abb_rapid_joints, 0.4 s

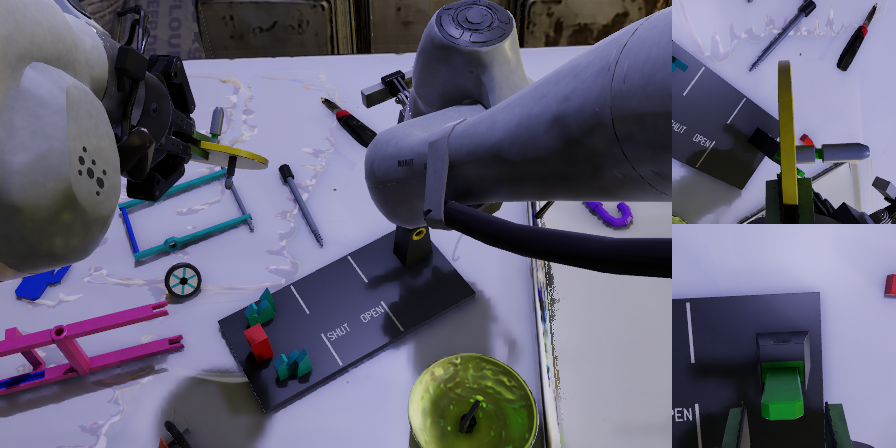R joints 32 22 -4 -115 4 151 -8, 585 18 148, 22 14 -97, 56 -83 1, 42. L joints 11 -44 -18 -154 -27 143 -69, 451 239 389, 54 -10 -83, 82 -13 55, 8. Camera -8 13 846, 62 13 -78, 9 -99 -9
T_ROB_R: MoveAbsJ [32.2,21.9,-3.5,-115.3,4.1,151.4,-7.8], vmax, fine, tool0;
T_ROB_R: g_MoveTo 41.7;
T_ROB_L: MoveAbsJ [10.5,-44.0,-17.7,-154.3,-26.6,143.4,-68.6], vmax, fine, tool0;
T_ROB_L: g_MoveTo 8.1;

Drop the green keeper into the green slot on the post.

T_ROB_R: MoveAbsJ [31.7,24.2,-2.9,-113.5,4.6,152.4,-8.7], vmax, fine, tool0;
T_ROB_R: g_MoveTo 42.1;
T_ROB_L: g_MoveTo 0.0;
